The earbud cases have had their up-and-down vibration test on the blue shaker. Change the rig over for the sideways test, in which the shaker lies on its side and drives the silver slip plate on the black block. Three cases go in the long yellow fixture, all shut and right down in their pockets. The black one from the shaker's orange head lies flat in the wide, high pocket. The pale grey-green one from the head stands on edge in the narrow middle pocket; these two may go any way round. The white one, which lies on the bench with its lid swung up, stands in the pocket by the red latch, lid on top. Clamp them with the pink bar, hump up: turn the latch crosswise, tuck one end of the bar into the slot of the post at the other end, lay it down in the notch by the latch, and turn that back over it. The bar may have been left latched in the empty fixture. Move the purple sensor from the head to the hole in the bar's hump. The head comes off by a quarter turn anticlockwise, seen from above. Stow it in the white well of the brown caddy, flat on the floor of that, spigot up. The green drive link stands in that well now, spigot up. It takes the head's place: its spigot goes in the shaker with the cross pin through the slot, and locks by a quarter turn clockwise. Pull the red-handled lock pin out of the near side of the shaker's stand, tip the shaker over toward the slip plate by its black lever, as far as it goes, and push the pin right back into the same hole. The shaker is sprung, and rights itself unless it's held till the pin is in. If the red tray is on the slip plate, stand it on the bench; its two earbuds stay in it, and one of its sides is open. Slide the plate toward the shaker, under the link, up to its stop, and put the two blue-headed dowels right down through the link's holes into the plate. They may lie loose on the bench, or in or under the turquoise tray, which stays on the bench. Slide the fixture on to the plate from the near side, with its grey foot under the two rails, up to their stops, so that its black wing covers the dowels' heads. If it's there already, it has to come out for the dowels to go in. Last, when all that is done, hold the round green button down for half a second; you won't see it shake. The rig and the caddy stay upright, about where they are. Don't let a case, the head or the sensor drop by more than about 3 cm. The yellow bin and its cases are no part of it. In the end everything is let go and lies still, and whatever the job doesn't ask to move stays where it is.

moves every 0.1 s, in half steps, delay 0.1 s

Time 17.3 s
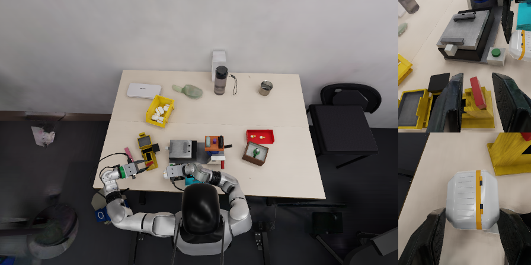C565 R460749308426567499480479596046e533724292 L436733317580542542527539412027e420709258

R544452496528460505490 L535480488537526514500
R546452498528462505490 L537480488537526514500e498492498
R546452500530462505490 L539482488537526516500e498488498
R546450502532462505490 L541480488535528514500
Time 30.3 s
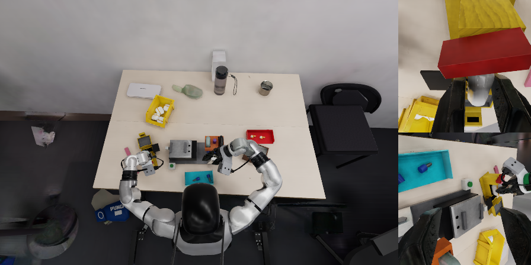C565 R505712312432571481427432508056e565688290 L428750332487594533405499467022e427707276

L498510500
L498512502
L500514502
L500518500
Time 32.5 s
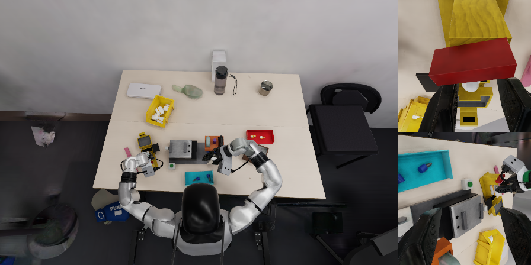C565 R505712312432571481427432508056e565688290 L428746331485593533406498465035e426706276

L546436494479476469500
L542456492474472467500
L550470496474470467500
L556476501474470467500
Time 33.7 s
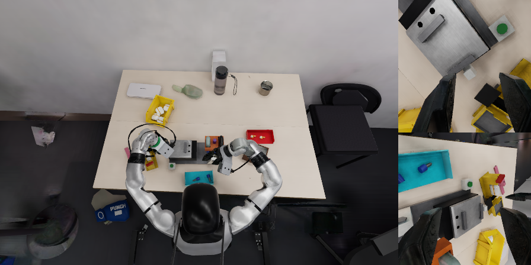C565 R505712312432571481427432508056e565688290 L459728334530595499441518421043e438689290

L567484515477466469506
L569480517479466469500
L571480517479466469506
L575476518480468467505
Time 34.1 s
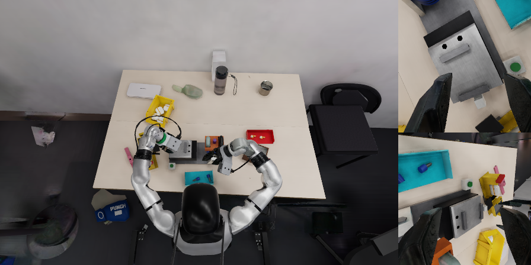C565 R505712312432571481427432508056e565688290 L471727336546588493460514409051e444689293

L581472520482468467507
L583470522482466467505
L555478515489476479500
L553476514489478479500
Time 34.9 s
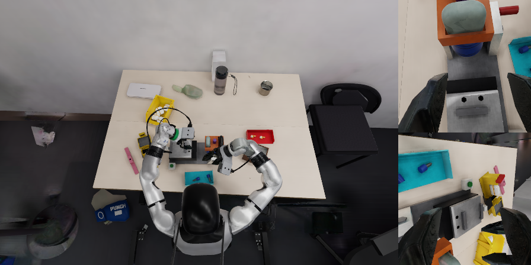C565 R505712312432571481427432508056e565688290 L493722340570572496491504401057e450690296

L538480508495488488500
L532482507496492490500
L526484507498492492500
L524486505498494492500
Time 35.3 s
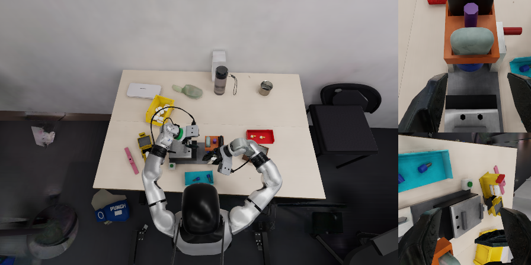C565 R505712312432571481427432508056e565688290 L498720340573568497496501400057e453690297

L522486505498494492500
L524486503498496492500e512486501
L524486503498496494500e512486501
L516492503
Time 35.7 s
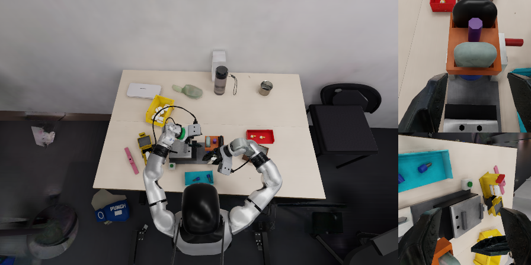C565 R505712312432571481427432508056e565688290 L501719341576565499499499400057e454689297

L508496502
L504494504
L504494504
L504494504
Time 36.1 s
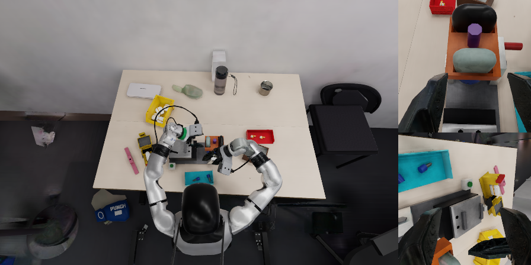C565 R505712312432571481427432508056e565688290 L502719341576565499500499400057e455688297

L502494502
L502494502
L502496502
hold
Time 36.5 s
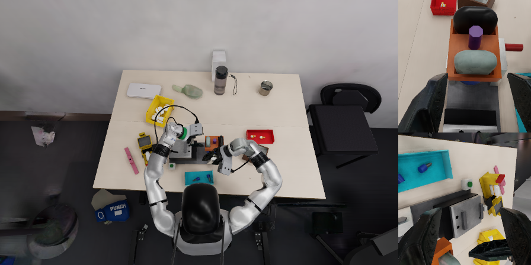C565 R505712312432571481427432508056e565688290 L503718342576565500501499400057e455688297

hold
hold
hold
L512508499
L520516501
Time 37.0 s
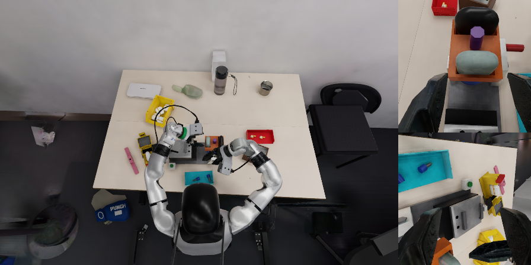C565 R505712312432571481427432508056e565688290 L503718342576565500500499400057e456688298

L522518501500498500500
L518518501
L514516499
L516516499
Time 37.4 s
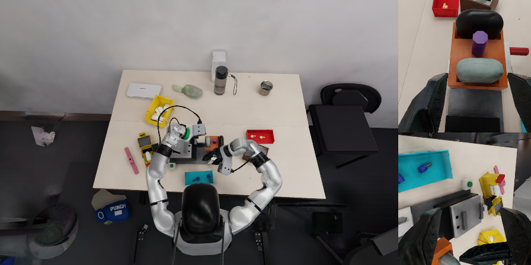C565 R505712312432571481427432508056e565688290 L506721342576565501501500400057e457689298

L514514499
L510510500
L506510500
L508512500
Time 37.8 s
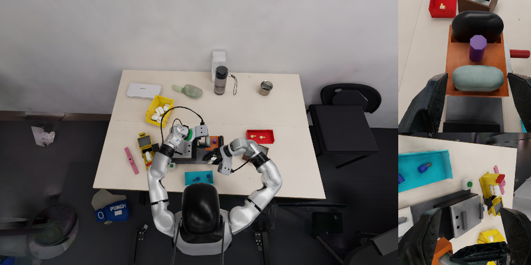C565 R505712312432571481427432508056e565688290 L509722342576565500500500400057e458690298

L506510500
L504506500
L502502500500498500479
L500502500500498500479
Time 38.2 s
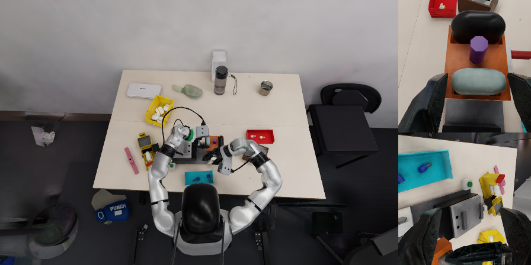C565 R505712312432571481427432508056e565688290 L510723342576565501501500400049e458690298

L500502500498498500488
L498502500498498500488
L500502500498500500488
hold
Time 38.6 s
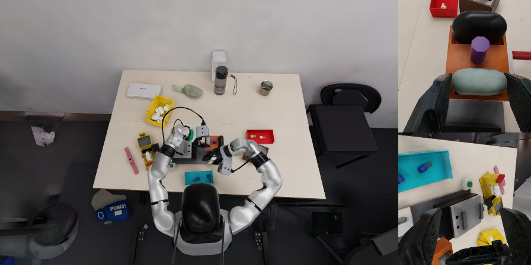C565 R505712312432571481427432508056e565688290 L510723342576565501502500400050e458690298

hold
hold
hold
L500484498
L500464498
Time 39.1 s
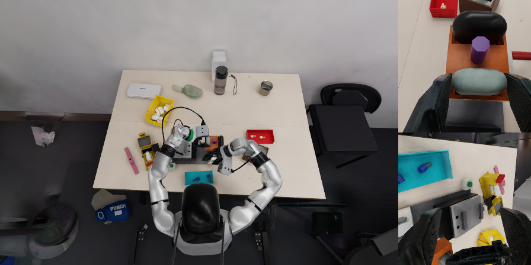C565 R505712312432571481427432508056e565688290 L510723342576565500501499400050e459690298

L500448500
L498442504
L498462502
L496482504
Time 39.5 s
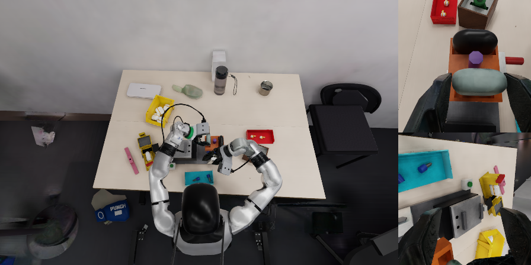C565 R505712312432571481427432508056e565688290 L510715341576565500501499400050e460687298

L494492506502494502490
L492492510504492504490
L487490515504484508490
L481488521505476514490
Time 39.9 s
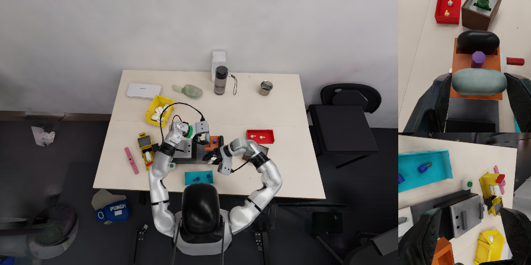C565 R505712312432571481427432508056e565688290 L509714342575566503505499400050e460685298

L471488531505468520490
L466488534505462522490
L462488536505460524490
L458488538505458524490
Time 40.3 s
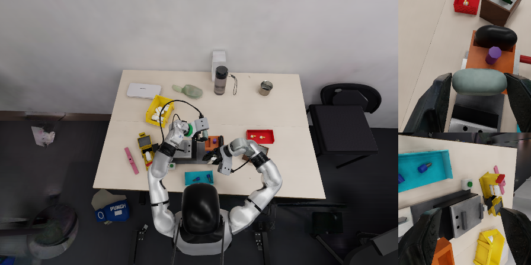C565 R505712312432571481427432508056e565688290 L505711347565574519524504403050e461681297

L456490538507456524490
L450488540509454524490
L446488536511456523490
L442488533511456523490
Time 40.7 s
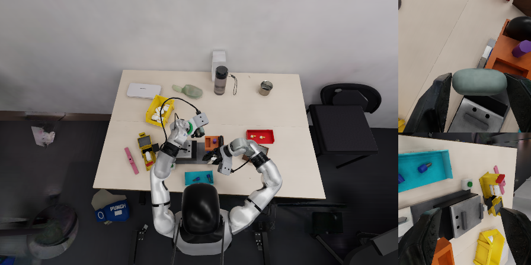C565 R505712312432571481427432508056e565688290 L499710353548580536545512412050e464677296

L438488531513454521490
L437486529515454521490
L433486523515456517490
L433484517517458513490
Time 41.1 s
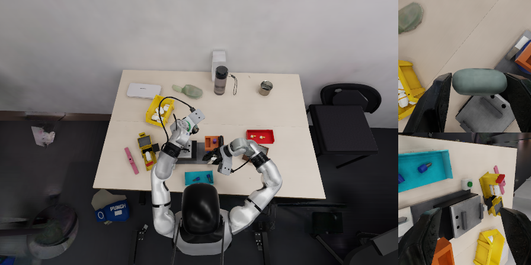C565 R505712312432571481427432508056e565688290 L489708358527581552564525428050e464676295

L426488509518456509490
L424492500518458505490
L422498490518462501490
L425498484518466497490
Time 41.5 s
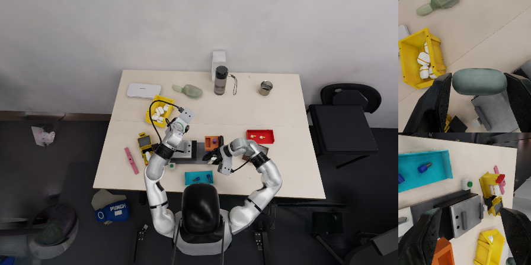C565 R505712312432571481427432508056e565688290 L473708359508575566581534452050e456677294

L455494486514478497490e450534496
L461494486514482493490e454536492
L443496485518476491490
L445498485516478491490
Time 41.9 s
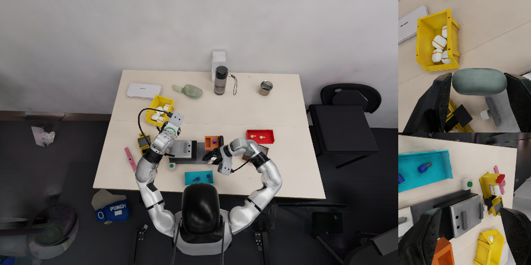C565 R505712312432571481427432508056e565688290 L461710357498570571589534469050e445684292

L457502486517480489490
L451508488519478485490
L451512488517480487490
L456514490517480485490
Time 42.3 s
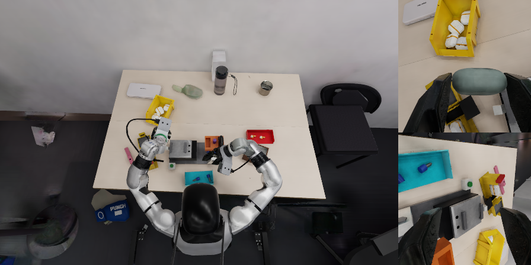C565 R505712312432571481427432508056e565688290 L451715354492566575594530484050e435692287

L456522492517480485490
L448526490517478485490
L454526492517480485490
L454532492515478483490e476546465
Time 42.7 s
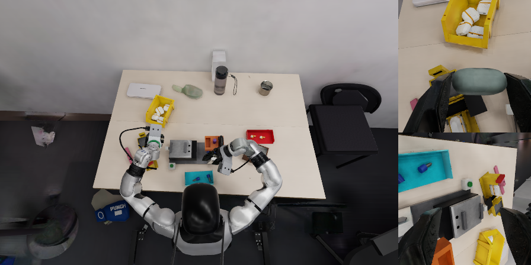C565 R505712312432571481427432508056e565688290 L442723351487563577598522499050e429699281

L452538492515478483490e480548465
L466512498515484489490
L468506501514484491490
L462524494511482488490
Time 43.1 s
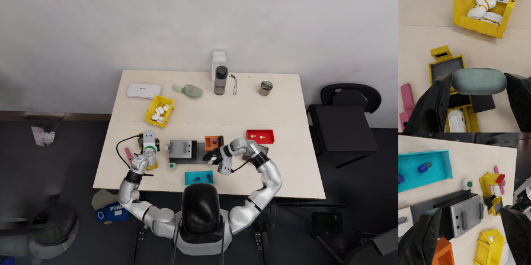C565 R505712312432571481427432508056e565688290 L436731349485562577599511510050e426706275

L453544488507478488490
L466522496508484492490e497528480
L474514499508486494490e501528488
L474516497506486494490
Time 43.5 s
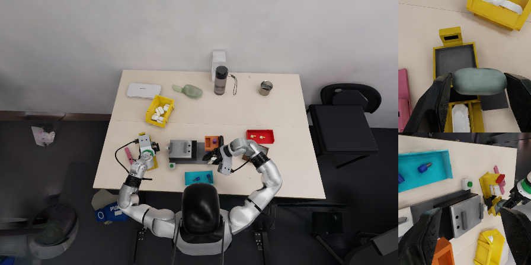C565 R505712312432571481427432508056e565688290 L431740347482563576598504521050e425710271

L470518493504486496490
L476512497504490496490
L480510499502492498490
L484506499502494498490
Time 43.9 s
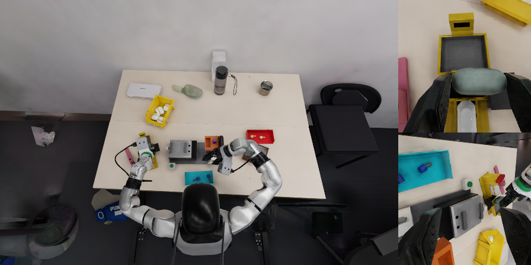C565 R505712312432571481427432508056e565688290 L427745345479564574596501527050e425713270

L486506497502494498490
L486506497502494500490
L486506499504494500490e504516496
L486506497502494500490e504516496
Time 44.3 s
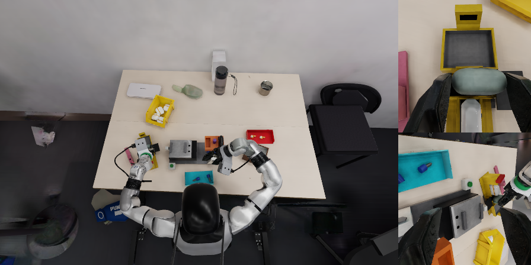C565 R505712312432571481427432508056e565688290 L426747345478565573595498530050e425714269

L486500497
L488492499
L492494500
L494494500
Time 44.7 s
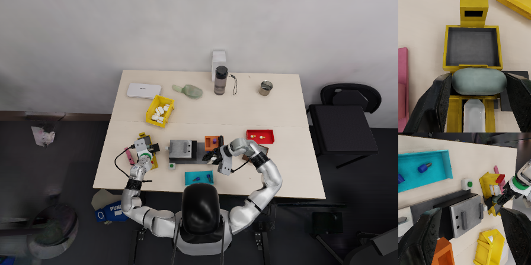C565 R505712312432571481427432508056e565688290 L425748344477565573595498532050e426716269

L494494500
L496496500
L498496500
hold
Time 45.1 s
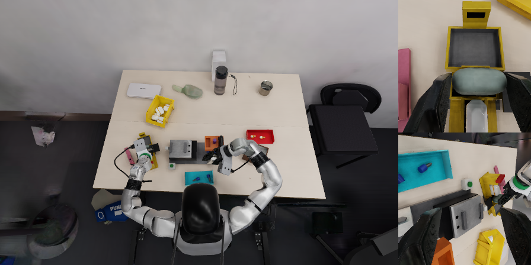C565 R505712312432571481427432508056e565688290 L424748344477564573595498532050e426716269

hold
hold
hold
L498506500504498502490
L498510500508498502490
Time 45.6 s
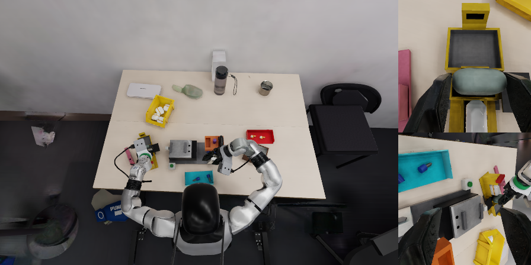C565 R505712312432571481427432508056e565688290 L424748344476564573595499532050e426716268

L500506502508498500490
L504500504
L504502504
L504508502
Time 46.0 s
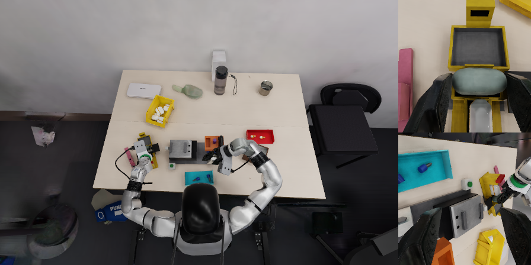C565 R505712312432571481427432508056e565688290 L424749344475562574594499533050e426717267

L504510502
L502512502
L502516502
L500520500
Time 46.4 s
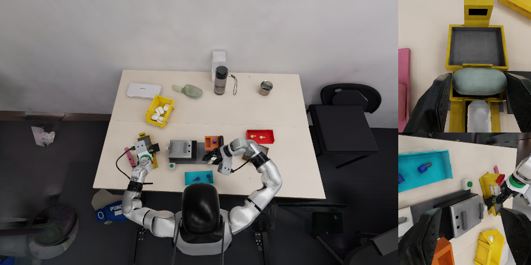C565 R505712312432571481427432508056e565688290 L424750344475561575595499533050e426718267

L500520500
L500512500
L502508500
L502506500
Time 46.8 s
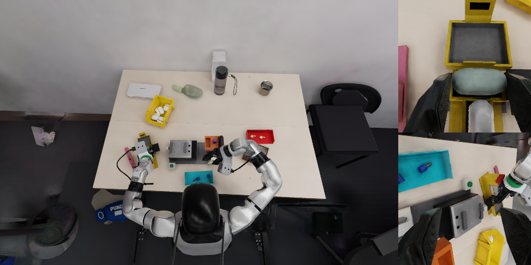C565 R505712312432571481427432508056e565688290 L424752344475561575594499533050e426719267

L502506500
L502508500
L502506500
L502506498
L502506498
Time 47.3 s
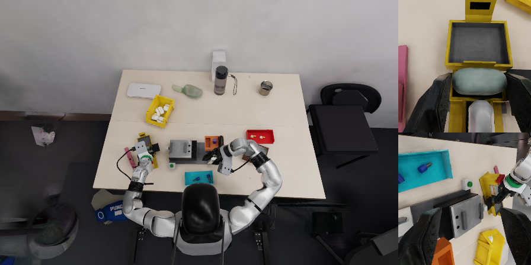C565 R505712312432571481427432508056e565687289 L424752345475561575594498533050e426719267

L502504498
L502504498
L502504498
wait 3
R515490475498498496500 L500502500498500500514
R528482449494498492500 L500502500498500500509
R533476429490498490500 L500502500500500500505
R521486443490498492500
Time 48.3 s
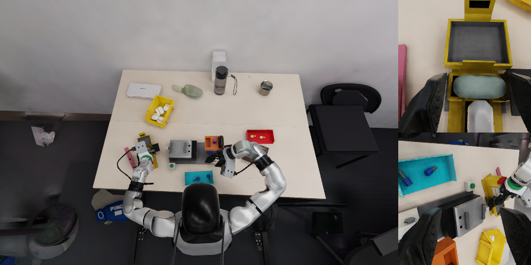C565 R509709306435573481424435509056e568685285 L424752345475561575594498533059e426719267

R507494468492498496500 L509474486500502502500
R501502488494498500500 L517450473502504506500
L521450477
L538442500511510513500
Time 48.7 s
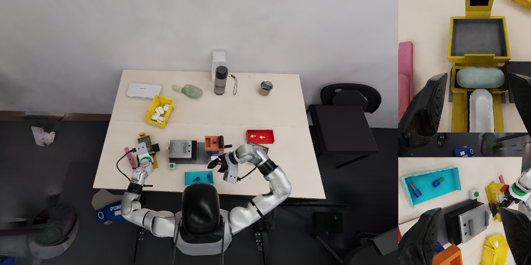C565 R510708302436574479423437510056e570684282 L426749340474562574595502531058e425717266

L549438512515516525500
L555436515518522535500
L553446513520524539500
L548452510522524539500
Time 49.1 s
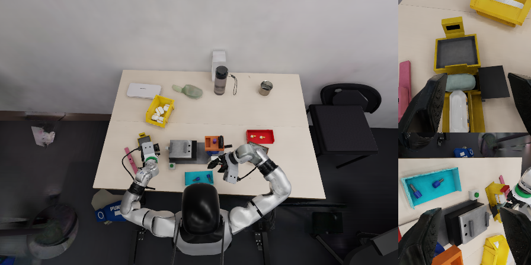C565 R510708302436574479423437510056e570684282 L435740342475551582597515520058e425716266

L548454510522524537500
L546458510524524537500
L544458510524522537500
L542462508526522535500
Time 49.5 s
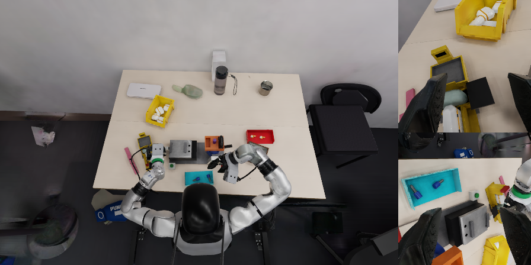C565 R510709302436574478423437510056e570684282 L442735343478536590593535509058e425717267

L542462508526524535500
Re498488498 L542464506526524535500
Re498488498 L542464506526524535500
L542464506526524535500
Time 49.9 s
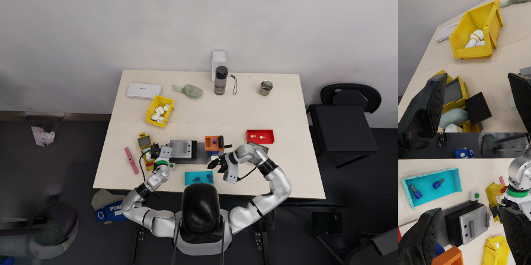C565 R510708302436574478423437509056e570683282 L449731344485521597585553502058e426717268

L540466506526526535500
L540466504528526535500
R498496502 L540466504528526535500
L542468502528526533500
